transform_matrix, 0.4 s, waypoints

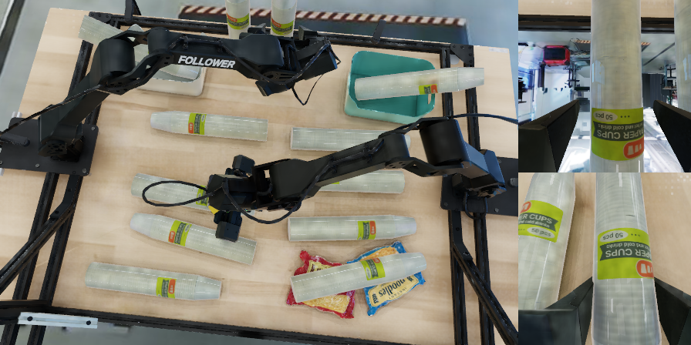R -93 96 34, 7 58 -81, 99 -12 1, 47. L 281 -7 149, 91 3 -41, -3 100 0, 73. Camera -297 2 891, 31 1 -95, 9 -100 1
right matrix: 0.090 0.993 0.073 -0.093 0.810 -0.115 0.576 0.096 0.580 0.007 -0.815 0.034; gripper: 0.047
left matrix: -0.408 -0.029 0.912 0.281 -0.014 1.000 0.026 -0.007 -0.913 -0.002 -0.409 0.149; gripper: 0.073

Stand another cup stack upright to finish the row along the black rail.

right matrix: -0.245 0.935 0.257 -0.055 0.843 0.074 0.533 0.056 0.479 0.347 -0.806 0.099; gripper: 0.003
left matrix: -0.479 -0.035 0.877 0.233 -0.084 0.996 -0.006 -0.002 -0.874 -0.076 -0.481 0.172; gripper: 0.074
